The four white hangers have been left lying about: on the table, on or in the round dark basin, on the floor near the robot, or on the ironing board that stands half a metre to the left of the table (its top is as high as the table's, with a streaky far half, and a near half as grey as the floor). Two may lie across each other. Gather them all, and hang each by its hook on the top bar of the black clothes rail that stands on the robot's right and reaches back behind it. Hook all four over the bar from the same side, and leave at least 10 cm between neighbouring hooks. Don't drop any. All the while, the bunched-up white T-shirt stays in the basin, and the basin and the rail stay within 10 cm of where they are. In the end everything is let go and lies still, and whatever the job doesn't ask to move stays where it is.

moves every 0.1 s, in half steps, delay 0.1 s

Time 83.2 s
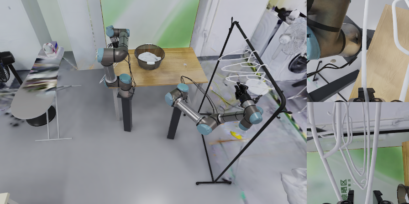C549 R666738511487497599493600502030 L439812672537585461463552577007

L710434488530550464493
L720422457528556456493
L720412424527560452493
L729398386523568445493
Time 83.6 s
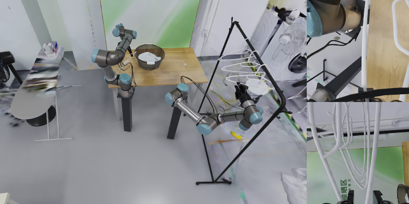C549 R666738511487497599493600502030 L464804671542583463487545588007

L679416399517556454493
L668408373514560451493
L647402349510562448493
L635394325507566445493
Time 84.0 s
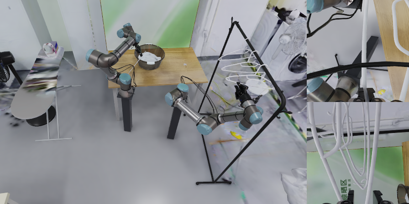C549 R666738511487497599493600502030 L490792656549576458523536591007

L616388307502570444493
L589390304499568447493
L560398314496564452493
L535410336494556458493
